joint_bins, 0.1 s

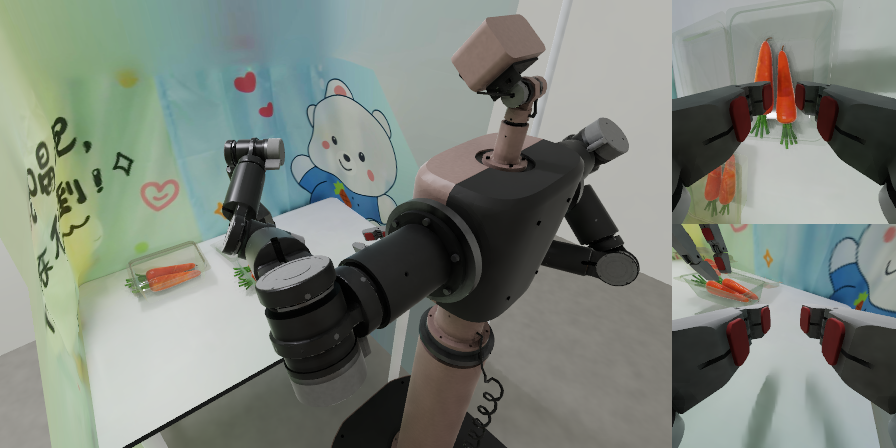R joints -143 102 65 -128 -9 13 -29, 413 -93 100, 90 24 -36, 31 -94 14, 51. L joints -152 -107 129 -48 -31 90 48, 553 164 73, 17 -21 -96, -98 2 -18, 41. Camera -238 556 795, 63 -53 -56, -64 -77 0

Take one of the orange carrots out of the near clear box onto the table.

128 128 128 128 128 128 128 121 129 129 127 127 128 128 127 115
